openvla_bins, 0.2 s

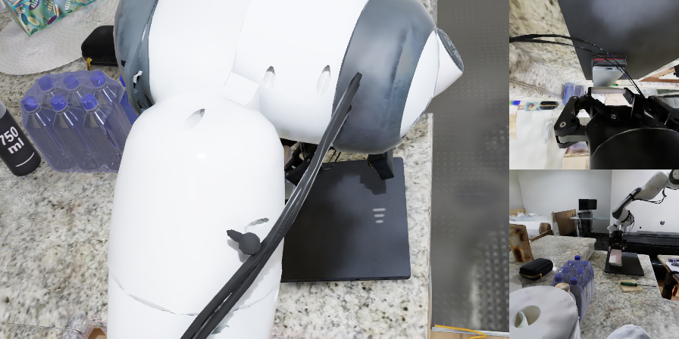R 39 -11 989, -64 44 63, -14 74 -66, 76. Camera 789, -24 -68 -69

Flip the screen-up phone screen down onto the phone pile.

129 131 131 127 131 124 103
